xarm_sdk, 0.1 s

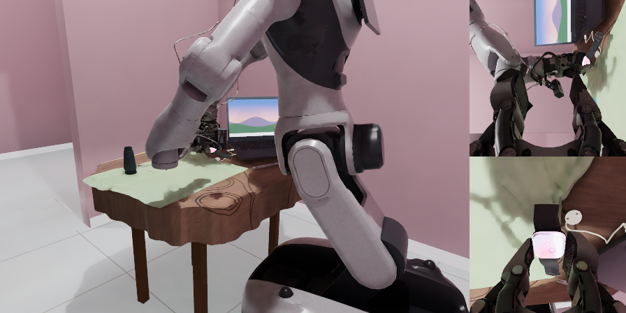R 399 -68 63, 7 -20 -98, -4 -98 20, 36. L 270 138 183, 3 -100 0, 0 0 -100, 49. Camera -357 1076 424, 47 -84 -27, -87 -49 1
right.set_servo_cartesian([399.0, -68.1, 63.4, 168.4, -4.1, -1.4])
right.set_gripper_position(255)
left.set_servo_cartesian([269.8, 137.8, 183.5, -89.9, 0.3, -178.2])
left.set_gripper_position(343)

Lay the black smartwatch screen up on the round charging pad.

right.set_servo_cartesian([398.9, -77.6, 59.0, 168.7, -3.6, -1.3])
right.set_gripper_position(0)
left.set_servo_cartesian([269.8, 137.8, 183.5, -89.9, 0.2, -178.2])
left.set_gripper_position(348)
